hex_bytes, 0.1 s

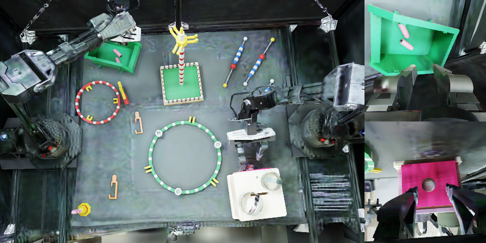R 235 974 81, 8 64 -76, 99 0 10, 42. L -244 920 486, -41 87 25, -91 -42 -5, 25. Camera 1052, 0 98 21, 100 0 0

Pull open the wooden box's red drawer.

8037FC82780080080043A800800800800800800921
